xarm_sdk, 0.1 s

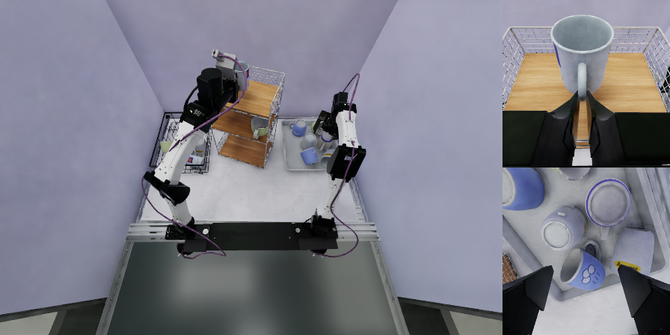R 472 -398 168, 39 -11 -91, -48 -87 -10, 91. L 443 50 494, 92 -37 -11, -37 -93 -1, 8. Camera -181 -1 956, 50 0 -87, -1 -100 -1
right.set_servo_cartesian([471.7, -397.9, 168.4, -173.5, -23.2, -31.2])
right.set_gripper_position(845)
left.set_servo_cartesian([442.9, 50.2, 494.2, -175.1, -83.7, -26.6])
left.set_gripper_position(74)

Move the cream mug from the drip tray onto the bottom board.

right.set_servo_cartesian([477.9, -417.3, 156.6, -177.6, -22.6, -38.9])
right.set_gripper_position(850)
left.set_servo_cartesian([442.8, 48.7, 493.7, -175.2, -83.7, -26.7])
left.set_gripper_position(0)
